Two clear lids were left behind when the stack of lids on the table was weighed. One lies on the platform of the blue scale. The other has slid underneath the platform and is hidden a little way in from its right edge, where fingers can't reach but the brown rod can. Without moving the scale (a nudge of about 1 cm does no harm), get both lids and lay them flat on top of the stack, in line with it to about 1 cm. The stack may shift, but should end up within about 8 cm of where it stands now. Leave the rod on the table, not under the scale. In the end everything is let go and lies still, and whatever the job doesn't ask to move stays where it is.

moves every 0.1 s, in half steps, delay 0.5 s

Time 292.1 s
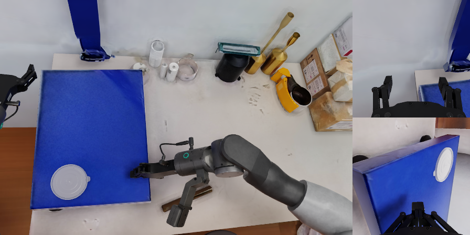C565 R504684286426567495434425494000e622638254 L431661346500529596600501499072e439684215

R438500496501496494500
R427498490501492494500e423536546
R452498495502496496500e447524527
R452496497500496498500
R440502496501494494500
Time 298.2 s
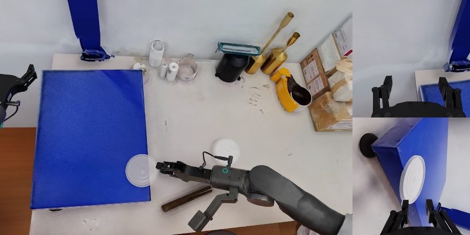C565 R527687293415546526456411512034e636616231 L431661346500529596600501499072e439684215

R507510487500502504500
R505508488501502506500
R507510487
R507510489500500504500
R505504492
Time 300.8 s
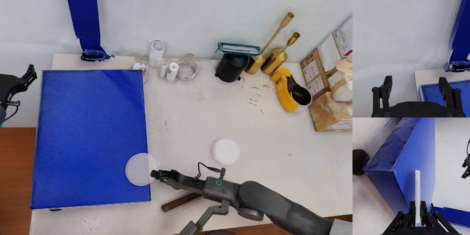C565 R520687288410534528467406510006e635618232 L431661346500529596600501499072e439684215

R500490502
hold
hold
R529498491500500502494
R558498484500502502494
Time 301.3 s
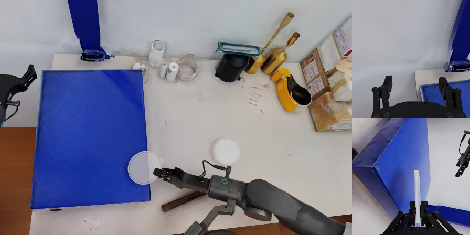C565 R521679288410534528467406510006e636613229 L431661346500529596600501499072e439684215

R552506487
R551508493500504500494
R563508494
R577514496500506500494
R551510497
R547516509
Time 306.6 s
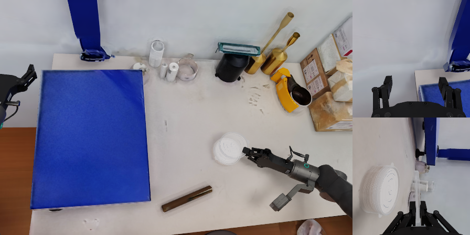C565 R589695312412526540476403510006e635619232 L431661346500529596600501499072e439684215

R500510496
R500508496493500487518
R498508496487500472518
R496498500485500468514
R494494501487500470500
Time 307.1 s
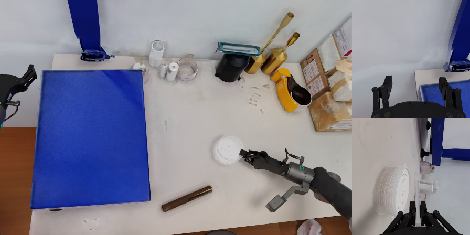C565 R590700311412526540476403510006e635621233 L431661346500529596600501499072e439684215

R494496501494498483500
R494494501
R509502495
R519502490
R527504489
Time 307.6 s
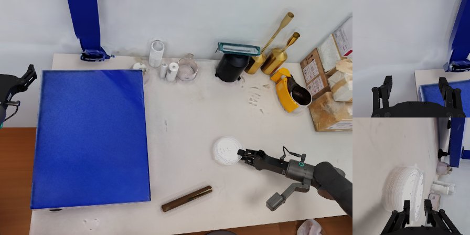C565 R590702311421548537456412521023e636616230 L431661346500529596600501499072e439684215

R528508485
R540492478498502498527
R553478473498502498527
R565466471498500498517
R568462467
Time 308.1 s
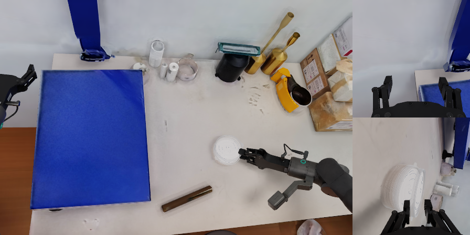C565 R592701310421549536455413520023e636613228 L431661346500529596600501499072e439684215

R544478480
R517498494
R500506496
R500506496
R500506496
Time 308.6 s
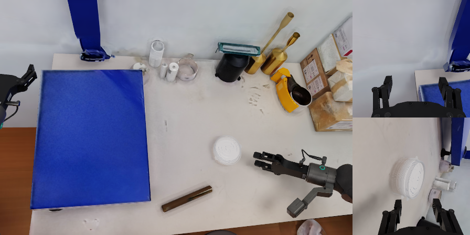C565 R604693304421549536455413520049e636609225 L431661346500529596600501499072e439684215

R500506496
R500506496
R500504498
hold
hold
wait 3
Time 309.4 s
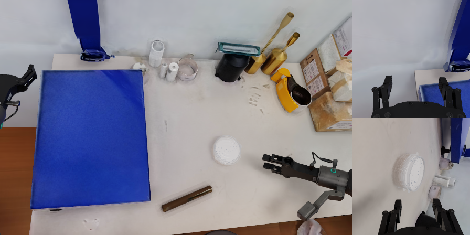C565 R606693303421550536454413520049e636607224 L431661346500529596600501499072e439684215

hold
hold
hold
hold
hold
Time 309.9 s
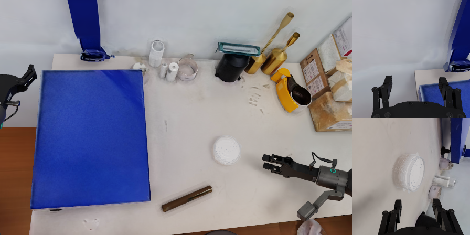C565 R606693303421550536454413520049e636607224 L431661346500529596600501499072e439684215

hold
hold
hold
hold
hold
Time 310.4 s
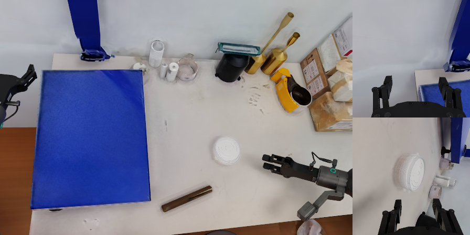C565 R606693303421550536454413521049e636607224 L431661346500529596600501499072e439684215

done
